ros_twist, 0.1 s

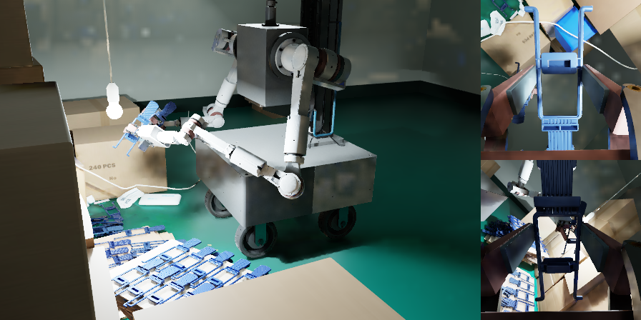R 469 -191 488, 7 98 18, 62 -18 76, 55. L 597 25 506, 32 -93 -19, 75 13 65, 55. Base. Head -5 58. Camera 846 1596 975, -36 -87 -34, -92 39 0

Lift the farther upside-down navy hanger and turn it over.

right_twist: {linear: {x: 0.000, y: 0.000, z: 0.000}, angular: {x: 0.00, y: 0.00, z: 0.00}}
right_gripper: {position: 0.044}
left_twist: {linear: {x: 0.000, y: 0.000, z: 0.000}, angular: {x: 0.00, y: 0.00, z: 0.00}}
left_gripper: {position: 0.043}
cmd_vel: {linear: {x: -0.012, y: -0.040}, angular: {z: -0.10}}
head: {pan: 0.00, tilt: 0.00}
